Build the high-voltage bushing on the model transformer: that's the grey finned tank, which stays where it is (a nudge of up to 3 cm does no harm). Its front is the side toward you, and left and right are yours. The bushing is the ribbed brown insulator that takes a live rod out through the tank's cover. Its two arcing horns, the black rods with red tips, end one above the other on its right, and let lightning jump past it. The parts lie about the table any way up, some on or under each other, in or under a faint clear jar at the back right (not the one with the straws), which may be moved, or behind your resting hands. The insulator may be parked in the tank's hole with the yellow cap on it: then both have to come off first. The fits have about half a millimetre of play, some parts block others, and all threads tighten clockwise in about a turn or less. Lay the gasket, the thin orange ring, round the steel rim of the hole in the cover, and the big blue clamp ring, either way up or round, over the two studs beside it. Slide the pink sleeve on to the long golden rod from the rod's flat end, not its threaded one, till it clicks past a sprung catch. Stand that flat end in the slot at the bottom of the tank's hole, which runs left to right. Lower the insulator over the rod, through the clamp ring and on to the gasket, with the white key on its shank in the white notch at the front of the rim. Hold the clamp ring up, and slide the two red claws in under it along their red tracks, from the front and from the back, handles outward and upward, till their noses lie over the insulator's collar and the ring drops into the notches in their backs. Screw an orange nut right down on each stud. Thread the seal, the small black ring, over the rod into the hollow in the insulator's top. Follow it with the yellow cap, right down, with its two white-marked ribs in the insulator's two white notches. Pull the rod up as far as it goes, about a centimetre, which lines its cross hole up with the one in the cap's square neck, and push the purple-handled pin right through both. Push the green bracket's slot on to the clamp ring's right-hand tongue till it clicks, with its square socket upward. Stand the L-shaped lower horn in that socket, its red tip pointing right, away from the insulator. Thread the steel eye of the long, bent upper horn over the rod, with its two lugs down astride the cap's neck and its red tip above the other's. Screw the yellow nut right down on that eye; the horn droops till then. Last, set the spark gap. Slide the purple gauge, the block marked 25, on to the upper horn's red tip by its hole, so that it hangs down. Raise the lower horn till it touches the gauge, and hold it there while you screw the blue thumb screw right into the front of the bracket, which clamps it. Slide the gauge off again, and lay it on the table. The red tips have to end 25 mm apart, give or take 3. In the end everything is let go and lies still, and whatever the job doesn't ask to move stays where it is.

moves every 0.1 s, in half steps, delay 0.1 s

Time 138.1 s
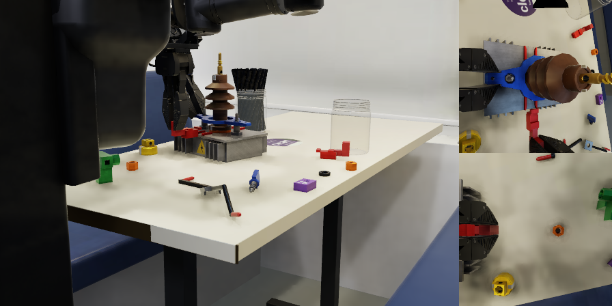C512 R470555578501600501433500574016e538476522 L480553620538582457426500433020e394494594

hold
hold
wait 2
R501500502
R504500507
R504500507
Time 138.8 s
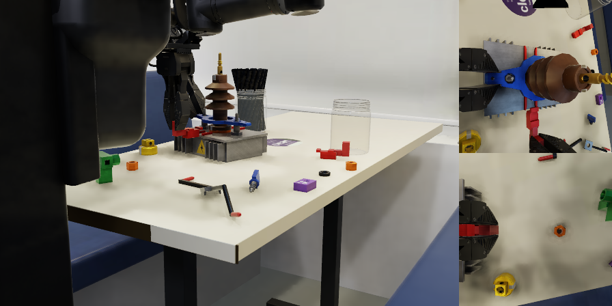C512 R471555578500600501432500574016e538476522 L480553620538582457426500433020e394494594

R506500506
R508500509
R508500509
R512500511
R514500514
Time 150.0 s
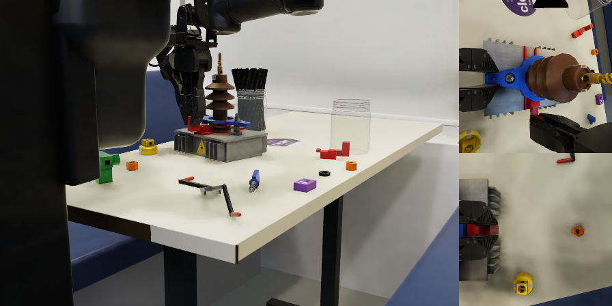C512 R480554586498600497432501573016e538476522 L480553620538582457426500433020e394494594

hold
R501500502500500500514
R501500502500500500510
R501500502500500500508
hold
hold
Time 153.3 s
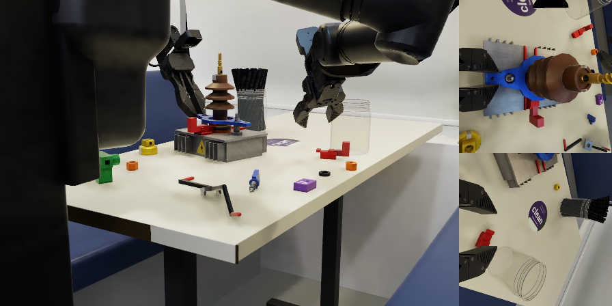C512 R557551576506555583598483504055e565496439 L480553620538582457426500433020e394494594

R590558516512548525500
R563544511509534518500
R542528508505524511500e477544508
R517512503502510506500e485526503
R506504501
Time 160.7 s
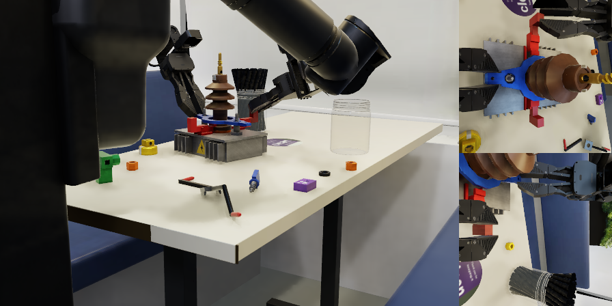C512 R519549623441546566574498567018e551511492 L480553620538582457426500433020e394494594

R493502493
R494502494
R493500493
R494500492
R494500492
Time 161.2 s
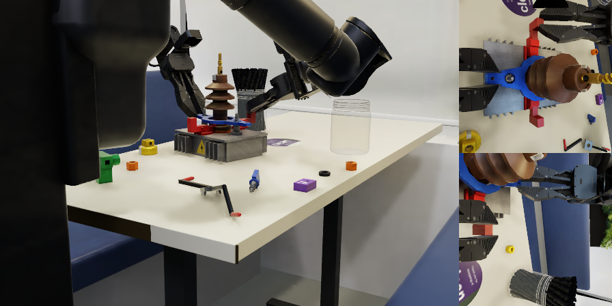C512 R517549621441547566574498567018e551512490 L480553620538582457426500433020e394494594

R493500493
R494502494
R496500493
R493500493
R494500494
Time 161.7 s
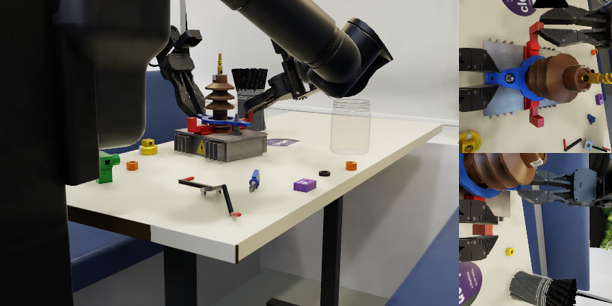C512 R516549620441547566574498567018e552512489 L480553620538582457426500433020e394494594

R493500493
R493500493
R494500494
R496500493
R493500493
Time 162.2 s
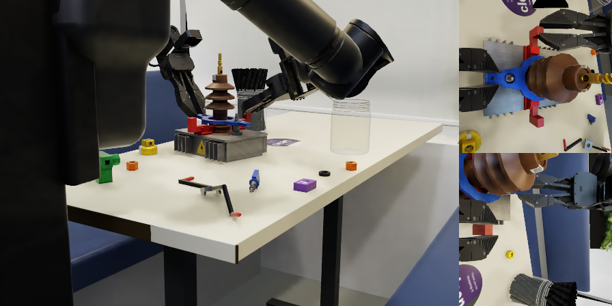C512 R514549619441547566574498567018e552513488 L480553620538582457426500433020e394494594

R494500494
R498500497
hold
hold
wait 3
R499500498500502500514
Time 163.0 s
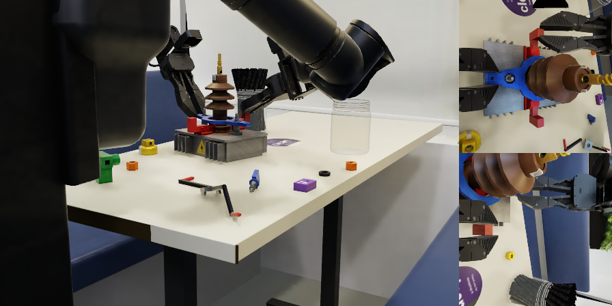C512 R513549618441547566574498567018e552513487 L480553620538582457426500433020e394494594

R499500498500502500510
R500502500500500500507
hold
hold
hold
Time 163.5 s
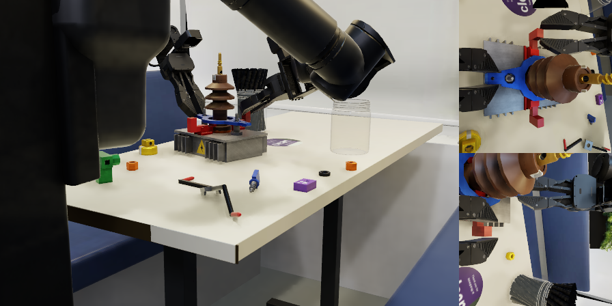C512 R513549617441546566574499567026e552513486 L480553620538582457426500433020e394494594

hold
R519484478
R539466454
R535474467 L498500504
R514492488 L496500505
R495502496 L498504504
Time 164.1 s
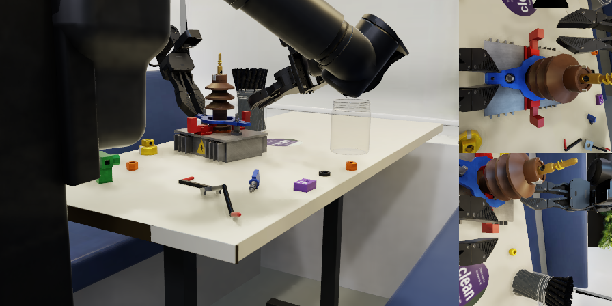C512 R519545612442546567575498566026e556511481 L480553620538582457426500433020e394494594

R496502498 L500508500
L500510500
L500514500
L500512500500500500514
L500510500501498502513
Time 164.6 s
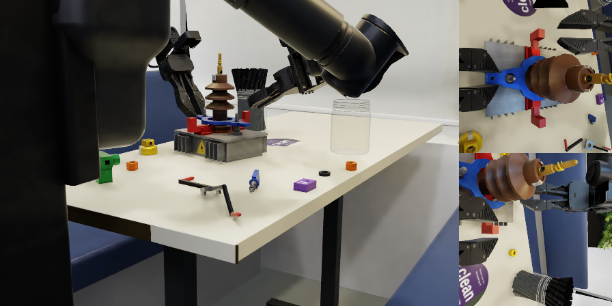C512 R519545612442546567575498567026e556511481 L480554620539582457425500434021e394495594

L500508500501498502510
hold
L497504502
L496504501
L496504501
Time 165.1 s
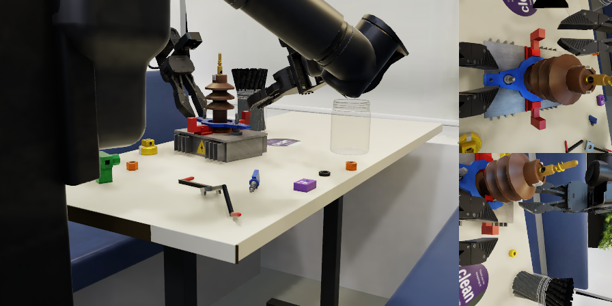C512 R518545612441546566574498567026e556511481 L481554620539582457426500433031e394495593

L498502501
L498504501
hold
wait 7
L494488506
L491478511
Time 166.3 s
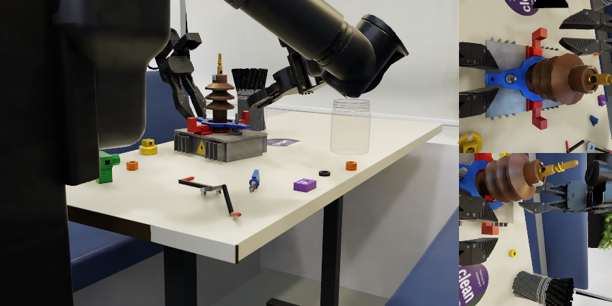C512 R518545612441546566574498567026e556511481 L480555620538582458426500433031e393495593

L477462508
L466452503503500501500
L457476461506500506508
L456504416511500509508
L451522388512502511512
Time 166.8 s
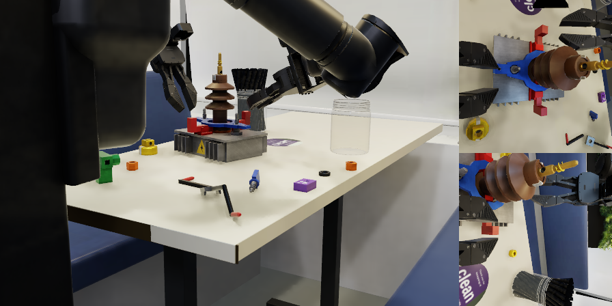C512 R518545612441546566574498567026e556511481 L472549618537585461427500431034e383491593

L452526385509504511508
L451526388509502511511
L451526391509502511508
L451524388509502511511
L450526389509500511508
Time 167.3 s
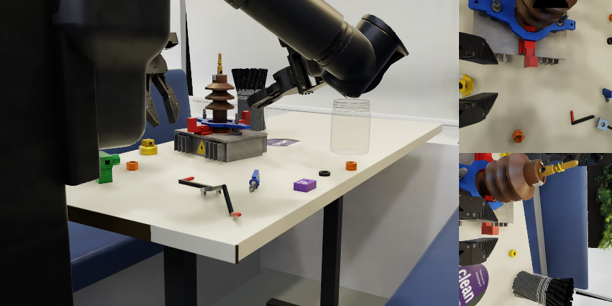C512 R518545612441546566574498567026e556511481 L462555594530590469428500431048e364489587

L450526389509502511511
L450524389509502511508
L454522396509502511510
L457520404508502509507e489518488
L469514429506502506506e494518492
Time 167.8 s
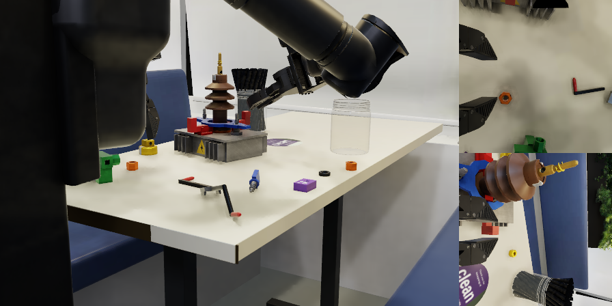C512 R518545612441546566574498567026e556511481 L449562567520596480429500430063e355487582

L481508450502500503500
L492504481
L498500489
hold
hold
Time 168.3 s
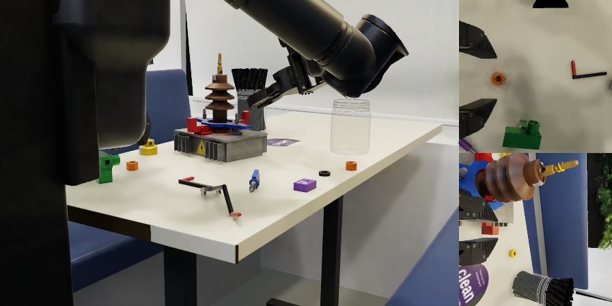C512 R518545612441546566574498567026e556511481 L445564559518597482429500430067e355490581

L501502497500504500494
L501504497500508500494
L501512494500514500479
L502518496500518500482
L503524493498516501480
L504530495499510503488
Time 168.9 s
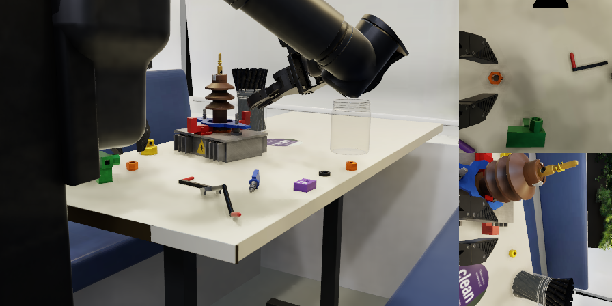C512 R518545612441546566574498567026e556511481 L446566558517597480423501437050e355490581

L503530493499506503493
L501528490
L501516494
L501506497
L500500500500500500472
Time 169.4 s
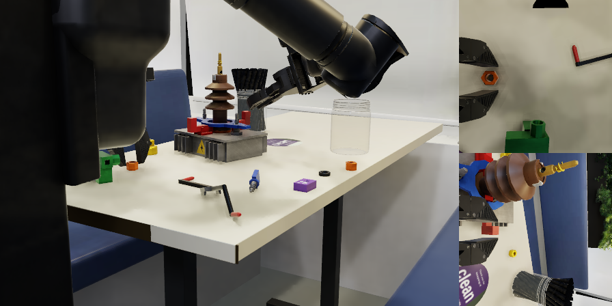C512 R518545612441546566574498567026e556511481 L446573557514597479420499441039e358493582

L500500500500500500472
L500500500500500500478
L500500500500500500488
L500500500500500500488
L500500500500500500488
L500488500
L500474500
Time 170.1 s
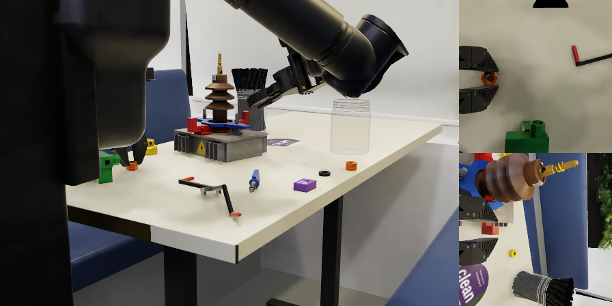C512 R518545612441546566574498567026e556511481 L446572557514597479420499441024e358493582

L517456525501492497490
L533446550502484499490
L552444581503478498490
L566446591503474498490
L566446598502472499490
